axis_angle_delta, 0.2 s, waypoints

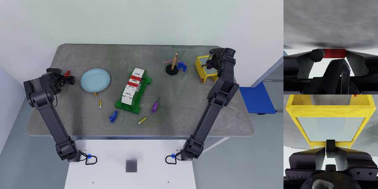R 581 -527 106, 67 6 -74, -14 99 -5, 16. L 538 459 16, 85 -14 -50, 14 99 -4, 64. Camera -166 -34 928, 52 -2 -85, -1 -100 2

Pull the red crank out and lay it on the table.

right position: 0.8 1.1 -0.3; rotation: 0.62 -0.53 0.57 4.1; gripper: 0.0
left position: 0.4 0.3 -0.2; rotation: 0.44 -0.84 0.33 1.4; gripper: 5.3
